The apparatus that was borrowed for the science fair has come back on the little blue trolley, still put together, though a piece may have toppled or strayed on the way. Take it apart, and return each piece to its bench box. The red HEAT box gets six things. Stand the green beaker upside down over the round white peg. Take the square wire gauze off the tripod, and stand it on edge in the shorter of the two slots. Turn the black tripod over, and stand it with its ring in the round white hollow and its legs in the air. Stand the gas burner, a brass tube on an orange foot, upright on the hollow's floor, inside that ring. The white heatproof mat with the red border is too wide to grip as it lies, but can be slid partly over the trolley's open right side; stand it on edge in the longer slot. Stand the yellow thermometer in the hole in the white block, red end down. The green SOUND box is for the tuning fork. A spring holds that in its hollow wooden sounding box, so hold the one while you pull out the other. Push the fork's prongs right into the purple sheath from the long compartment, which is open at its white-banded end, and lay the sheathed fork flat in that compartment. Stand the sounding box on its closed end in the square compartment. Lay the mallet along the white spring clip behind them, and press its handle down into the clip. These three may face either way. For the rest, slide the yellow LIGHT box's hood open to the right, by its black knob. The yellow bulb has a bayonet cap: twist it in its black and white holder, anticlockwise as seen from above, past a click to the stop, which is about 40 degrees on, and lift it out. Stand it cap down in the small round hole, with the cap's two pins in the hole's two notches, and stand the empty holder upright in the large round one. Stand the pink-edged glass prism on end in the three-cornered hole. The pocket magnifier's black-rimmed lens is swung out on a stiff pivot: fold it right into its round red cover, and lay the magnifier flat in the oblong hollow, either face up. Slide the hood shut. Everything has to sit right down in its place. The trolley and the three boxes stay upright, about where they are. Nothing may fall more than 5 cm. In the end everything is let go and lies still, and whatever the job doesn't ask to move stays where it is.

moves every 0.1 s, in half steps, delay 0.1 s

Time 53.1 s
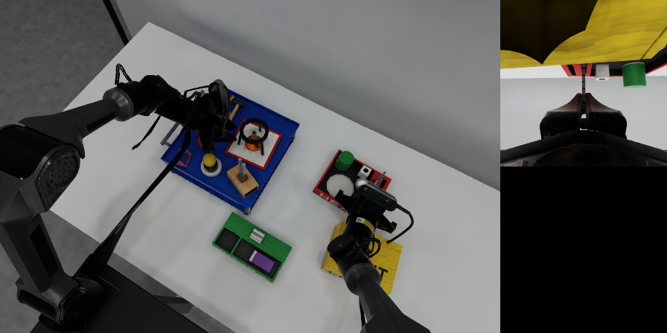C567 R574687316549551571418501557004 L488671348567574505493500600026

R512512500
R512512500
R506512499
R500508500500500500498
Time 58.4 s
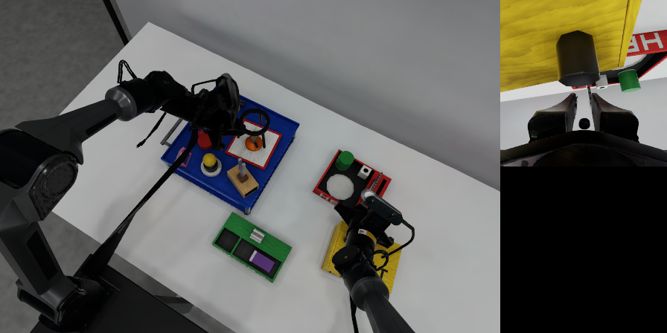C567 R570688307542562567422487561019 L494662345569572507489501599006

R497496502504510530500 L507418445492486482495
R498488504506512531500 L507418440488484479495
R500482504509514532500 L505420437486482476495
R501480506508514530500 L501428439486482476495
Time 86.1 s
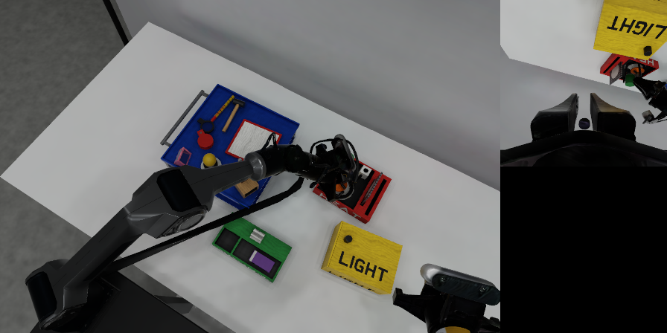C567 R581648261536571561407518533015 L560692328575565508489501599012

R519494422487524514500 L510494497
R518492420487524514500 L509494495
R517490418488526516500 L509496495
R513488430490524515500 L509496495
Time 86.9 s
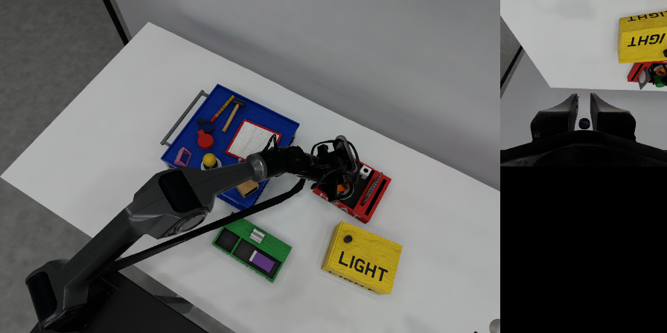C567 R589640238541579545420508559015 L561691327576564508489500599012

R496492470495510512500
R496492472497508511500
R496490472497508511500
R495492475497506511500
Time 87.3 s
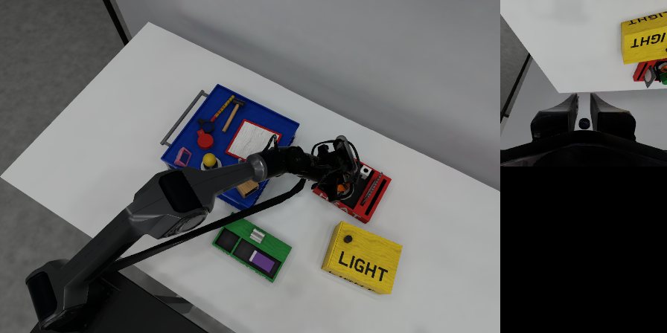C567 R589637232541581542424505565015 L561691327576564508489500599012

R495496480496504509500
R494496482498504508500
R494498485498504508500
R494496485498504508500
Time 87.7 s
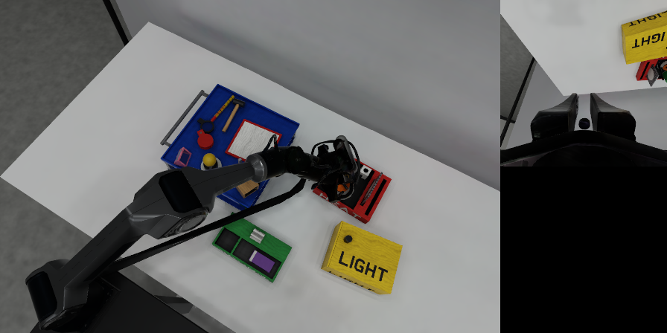C567 R590635229540583540427502568015 L561691327576564508489500599012

R495498487498502508500
R493500492499500505500
R494504497
R493504500
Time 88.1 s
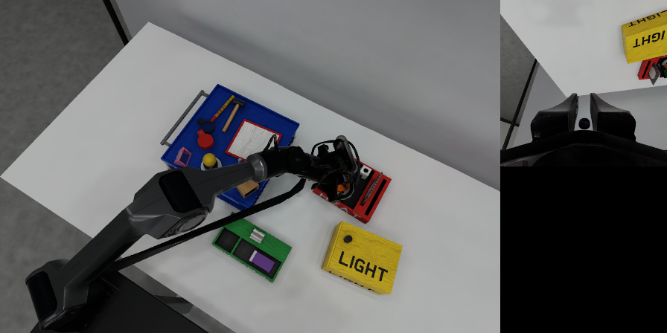C567 R590634227539583539428501570015 L561691327576564508489500599012

R493506500
R493506500499498505500
R493506500499498505500
R494506501
R497504502
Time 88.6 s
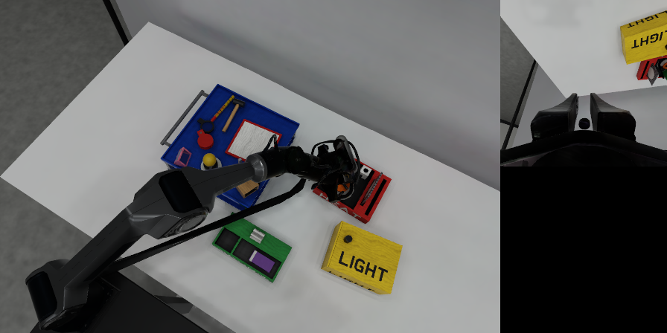C567 R589634227538584539428500570015 L561691327576564508489500599012

hold
hold
L500506496
L500510493
L499514491
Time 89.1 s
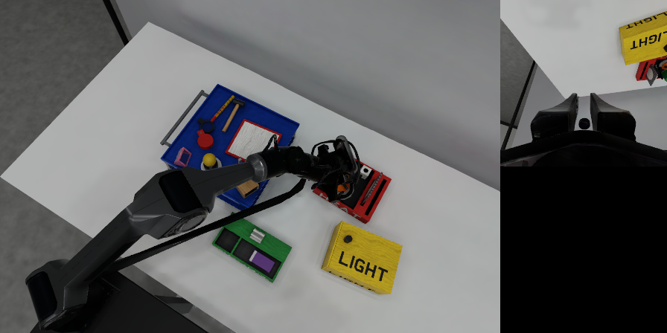C567 R589634227538584539428500569015 L561691327576564508490500599012

L499510491
L500506493497500502490
L500506496
L499510498
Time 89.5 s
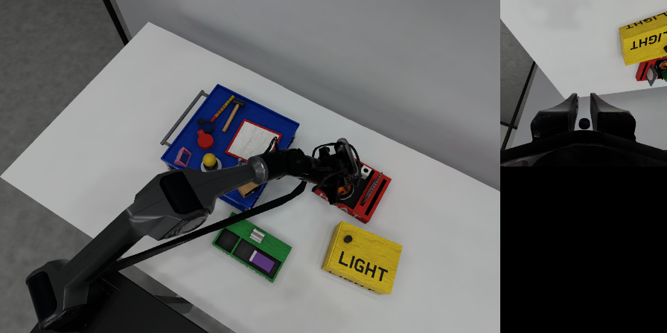C567 R589634227537584539428500569015 L562692326577564508490499600012

L497510502495500503490
L493508508
L493510508
L492512509496498500490
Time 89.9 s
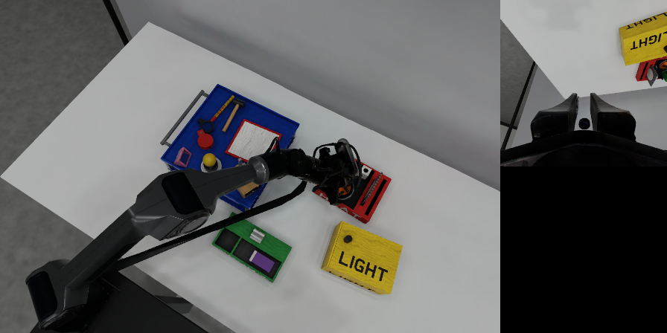C567 R589634227537584539428500569015 L562693326576564507491500600012

L493514508
L495516507
L495510512499496498490
L496506516
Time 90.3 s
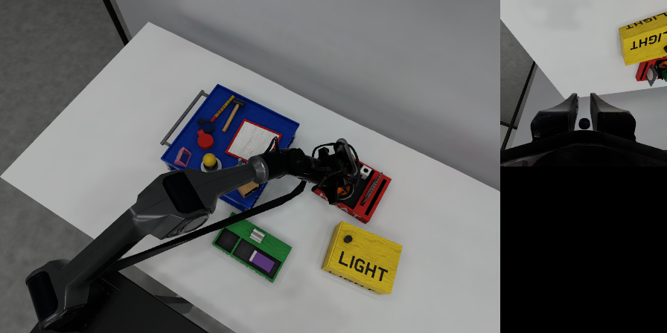C567 R589634227537584539428500569015 L562694326576564506491501600012

L496510516
L495514515
L496512509
L498510501
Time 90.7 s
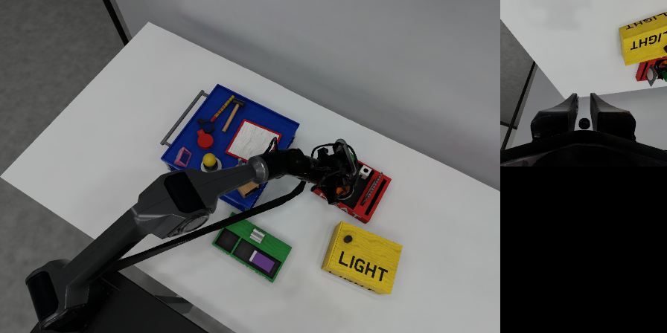C567 R589634227537584539428500569015 L562695327576564506490501600012

L499510498498498501490
L498510497
L498510497
L498508497
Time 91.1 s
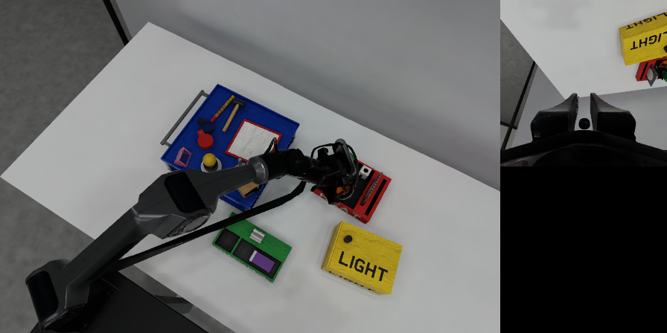C567 R589634227537584539428500569015 L562695327577564507490501599012

L498508497
L498508497
L498508497
L498508497
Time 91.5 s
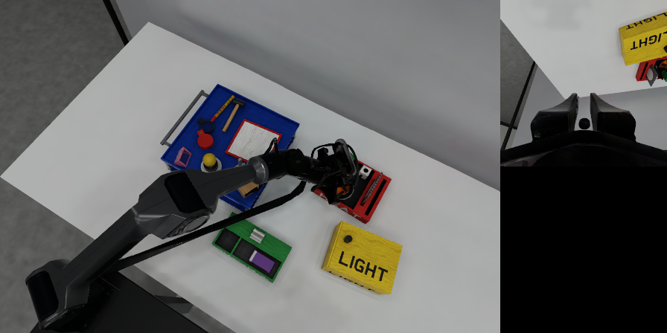C567 R589634227537584539428500569015 L562695327577564507490501599012

L498508497
L498508497
L498508497
L498508497
L498506497
L498506497
L498506497
L498506497
L498506497
L499506498
L500500500
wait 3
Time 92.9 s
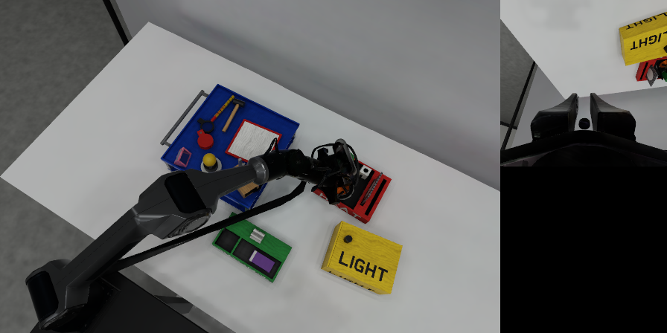C567 R589634227537584539428500569015 L562695327576564508489501599012

hold
L499500503502500499490
L499498505504498495490
L499502503
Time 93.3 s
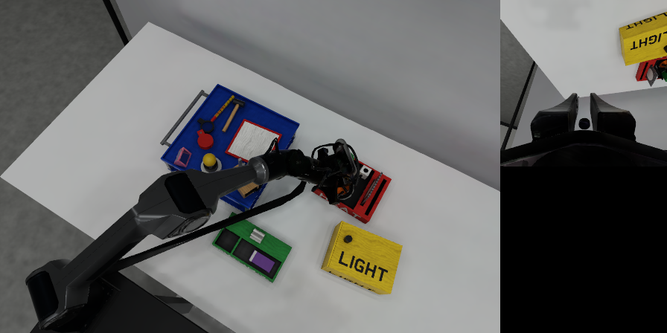C567 R589634227537584539428500569015 L562695327576564508489501599012

L498504501501498497490
L498504501
L498504501
L498504501
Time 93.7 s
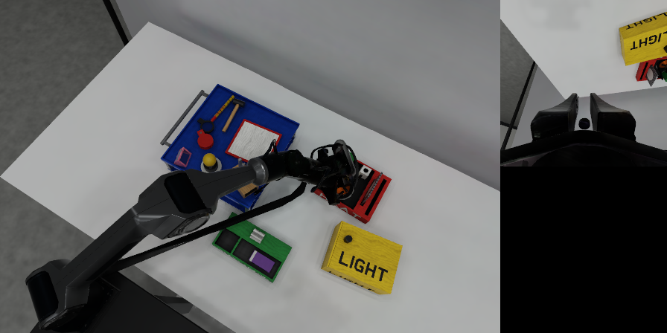C567 R589634227537584539428500569015 L562696327577563508489500599012

L498504501
L498504501
L498504501
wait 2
L498504501501500502514
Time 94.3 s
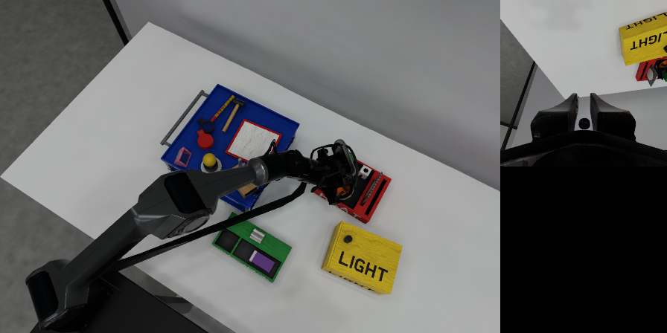C567 R589634227537584539428500569015 L562695327578563508489501599012

L498504501501500502509
L498502501501500502505
L500492504
L503486505
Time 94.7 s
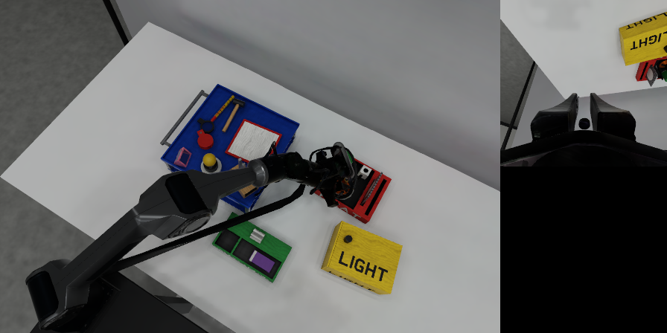C567 R589634227537584539428500569015 L562698326576564508489501599020

L503488505
L487466510
L471444514502496496500
L452416517500496496500
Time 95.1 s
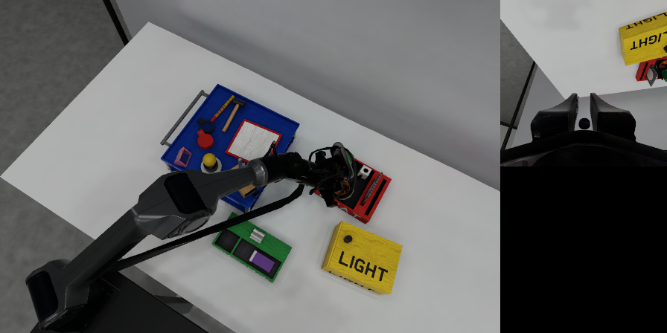C567 R589634227537584539428500569015 L560697326576565508489501599020

L440392521499496494500
L436380533499492494506
L432380542499490494506
L427392549496488498500
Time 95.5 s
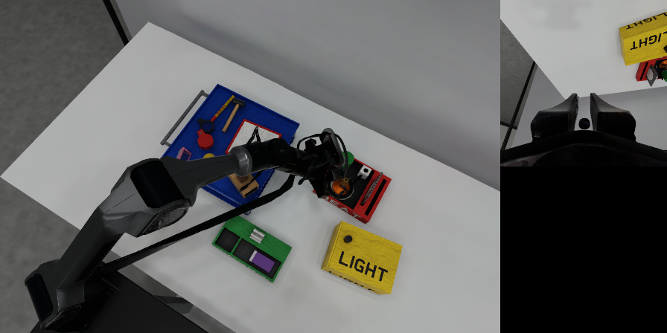C567 R589634227537584539428500569015 L551682329577563510486502599024

L421402551494486501500
L420424549491486505500
L424440544491486505500
L430452539492486507500
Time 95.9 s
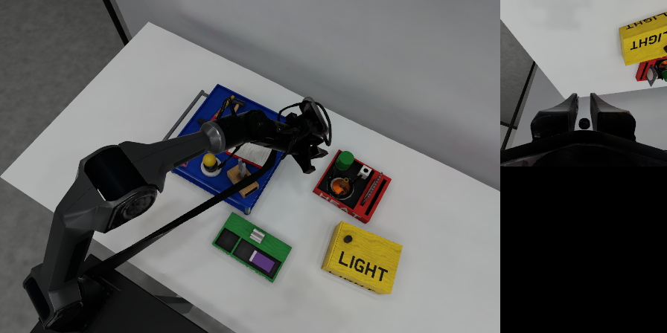C567 R589634227537584539428500569015 L539667338575564515477504597025

L427464538492484509500
L424468540490482511500
L421472544490482511500
L419478545489480513500
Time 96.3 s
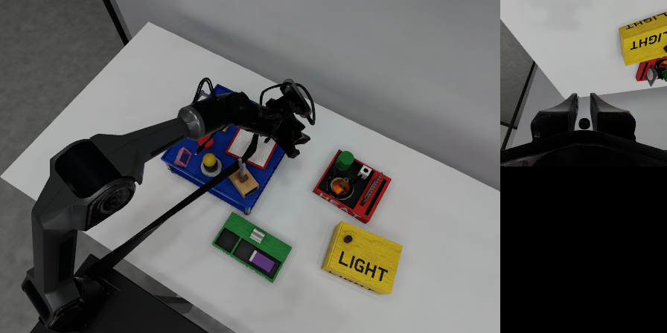C567 R589634227537584539428500569015 L528661343570569518469507595025

L417484544489478513500
L418488546490478515500
L418490546490476515500
L418494546490476515500
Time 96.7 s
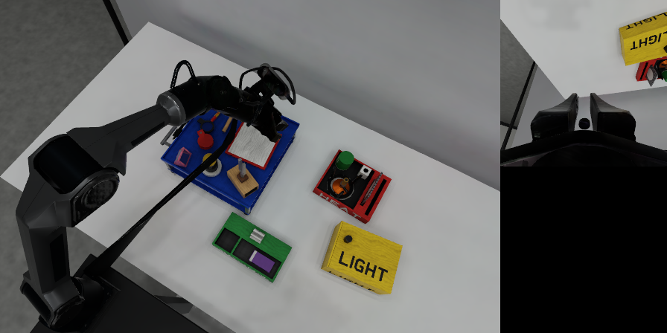C567 R589634227537584539428500569015 L515660351561576521457510590025

L423492547492476514500
L424494549495474515500
L424498551495472515500
L430500547495474515500
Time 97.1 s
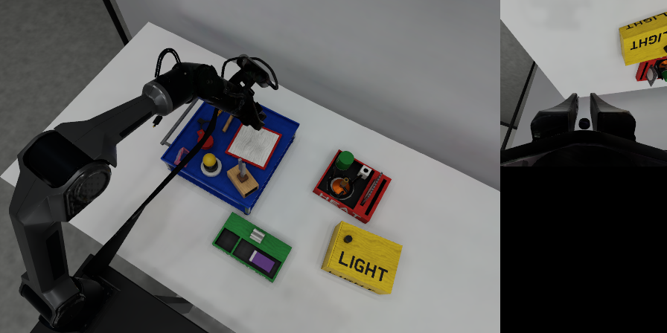C567 R589634227537584539428500569015 L502662357550583525444510582025

L430506547495474515500
L430516550493472516500
L436524544493474516500
L440536544493476516500
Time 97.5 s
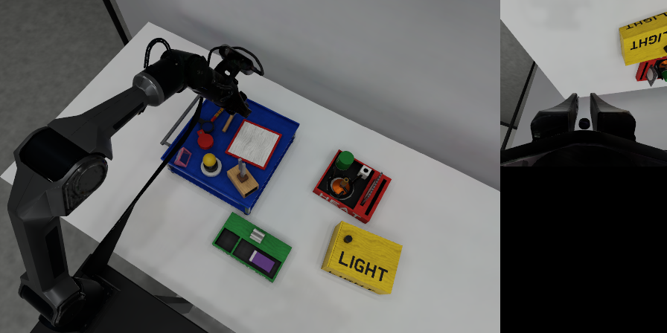C567 R589634227537584539428500569015 L491663364539587529432506573025

L447538540494480513500
L455536538494482513500
L461530532494484510500
L470520524496488509500
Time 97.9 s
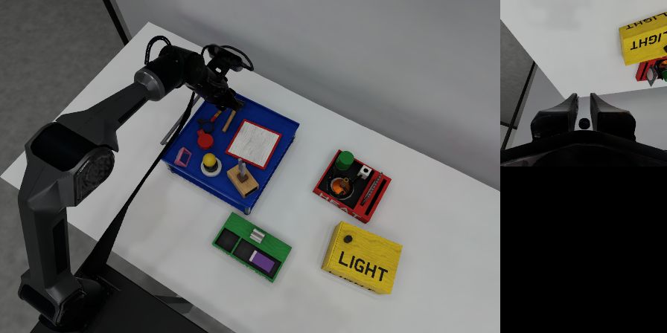C567 R589634227537584539428500569015 L483670370529591529424503564025

L479518519497490506500
L484516516498492504500
L487516514498494504500
L487516514499494503500
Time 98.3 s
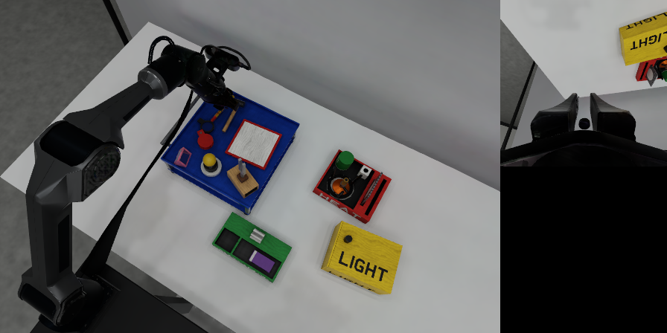C567 R589634227537584539428500569015 L481673372524593529421502561025

L487514514
L488514516499496503500
L488514516499496503500
L490508515
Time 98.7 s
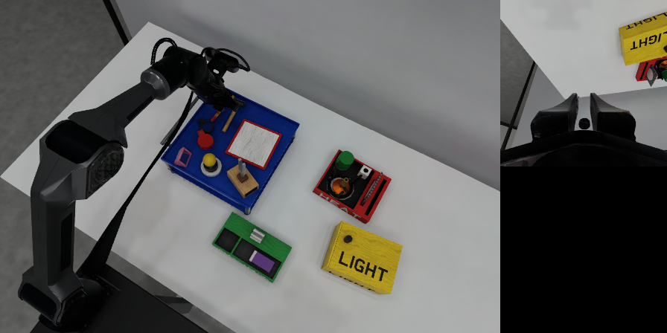C567 R589634227537584539428500569015 L480676373522593528419501559025

L492504509
L492500507
L492498507
L494498506
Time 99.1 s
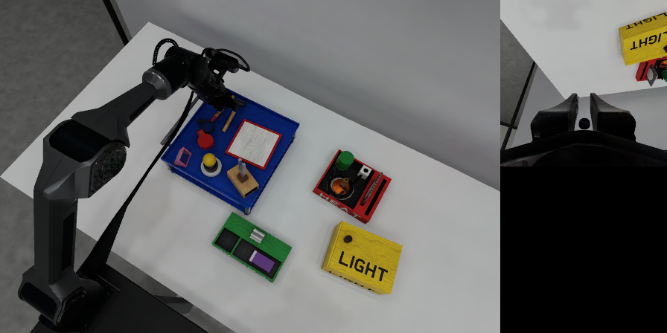C567 R589634227537584539428500569015 L480677374521594528419501559025

L494498506
L494498506
L495500503
hold
hold
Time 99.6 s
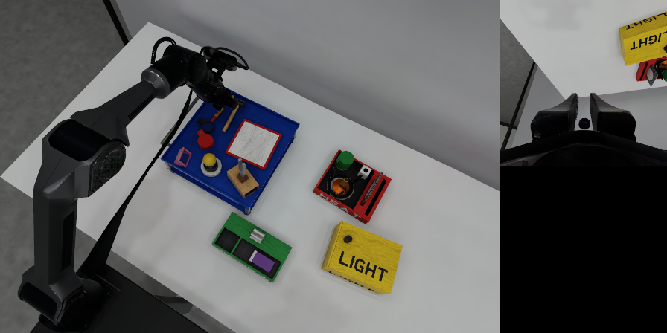C567 R589634227537584539428500569015 L479676375521593529419501558025

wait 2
L507516505
L512528509
L514532513502500499500
L513524511
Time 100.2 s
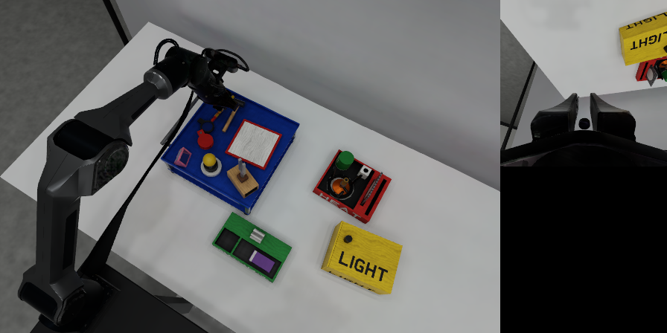C567 R589634227537584539428500569015 L479680375520594527419501558025

L514516513505500497500
L516510512507500496500
L516510512505500497500
L515512510
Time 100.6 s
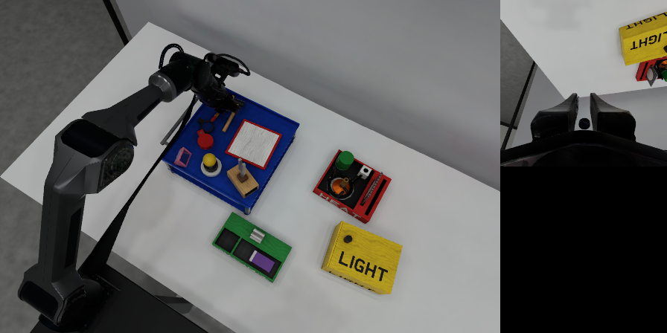C567 R589634227537584539428500569015 L480684376520594528418501558025

L513510506
L508506502
L503502501502500499500
hold
